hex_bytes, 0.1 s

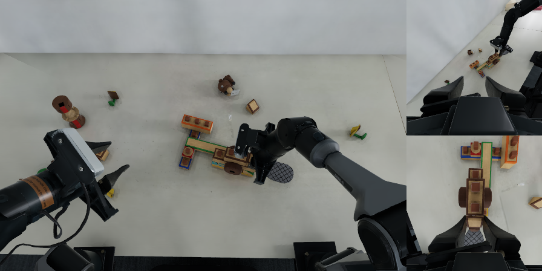R 136 745 266, -24 97 6, 28 0 96, 31. L -162 481 175, 46 64 62, 61 27 -74, 45. Camera 849, 0 91 42, 100 0 0

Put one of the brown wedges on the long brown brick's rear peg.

8068067E97F580E7FE6FF8008008008008008008AE
